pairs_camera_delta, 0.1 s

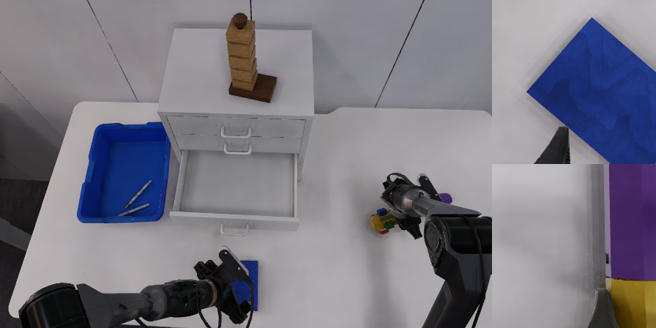R 438 139 1021, 41 30 86, 33 83 -45, 44. L -31 302 894, 40 22 89, 65 62 -44, 98. Camera 1014, -4 -46 -89

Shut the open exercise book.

R: position x=+0 y=+0 z=+0 grip=-44 | L: position x=+2 y=+14 z=+0 rotation rx=-6.2 ry=-14.1 rz=-15.2 grip=+1
